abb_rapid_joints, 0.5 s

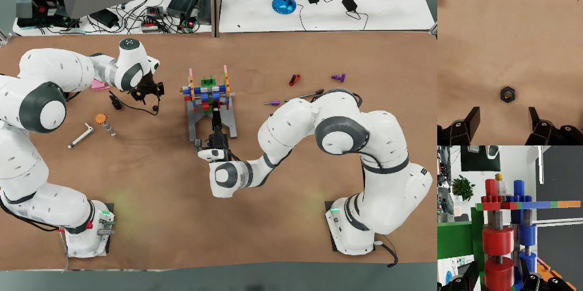R joints 41 45 37 -120 -131 64 57, 390 13 234, 96 9 28, -27 -2 96, 56. L joints -14 20 -10 -123 4 141 -41, 519 307 79, -1 0 -100, 27 -96 0, 60. Camera -177 3 1172, 39 0 -92, -1 -100 0
T_ROB_R: MoveAbsJ [41.2,44.6,37.4,-120.1,-131.0,64.4,56.8], vmax, fine, tool0;
T_ROB_R: g_MoveTo 56.4;
T_ROB_L: MoveAbsJ [-14.3,20.0,-10.1,-123.3,4.0,140.7,-41.0], vmax, fine, tool0;
T_ROB_L: g_MoveTo 59.7;

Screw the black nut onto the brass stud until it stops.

T_ROB_R: MoveAbsJ [41.3,44.6,37.5,-120.1,-130.8,64.3,56.5], vmax, fine, tool0;
T_ROB_R: g_MoveTo 56.1;
T_ROB_L: MoveAbsJ [-14.6,23.9,-9.6,-122.3,4.4,143.0,-41.2], vmax, fine, tool0;
T_ROB_L: g_MoveTo 60.2;
